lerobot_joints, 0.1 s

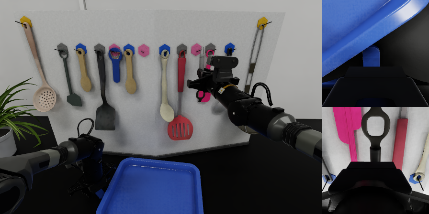R joints 13 103 -90 -1 -17 1, 546 -180 412, 97 17 16, -17 99 1, 16. L joints -16 125 -90 9 59 -66, 425 207 15, 11 12 -99, -70 71 1, 47. Camera 1 -12 549, 90 -4 -43, -5 -100 0
{"right_j1.pos": 13.1, "right_j2.pos": 102.9, "right_j3.pos": -89.6, "right_j4.pos": -1.4, "right_j5.pos": -16.5, "right_j6.pos": 1.4, "right_grip.pos": 19, "left_j1.pos": -16.2, "left_j2.pos": 125.0, "left_j3.pos": -90.5, "left_j4.pos": 9.4, "left_j5.pos": 58.9, "left_j6.pos": -65.7, "left_grip.pos": 54}

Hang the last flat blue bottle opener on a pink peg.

{"right_j1.pos": 13.1, "right_j2.pos": 103.6, "right_j3.pos": -90.3, "right_j4.pos": -1.1, "right_j5.pos": -16.8, "right_j6.pos": 1.0, "right_grip.pos": 0, "left_j1.pos": -16.3, "left_j2.pos": 124.7, "left_j3.pos": -89.9, "left_j4.pos": 9.6, "left_j5.pos": 57.4, "left_j6.pos": -65.9, "left_grip.pos": 50}
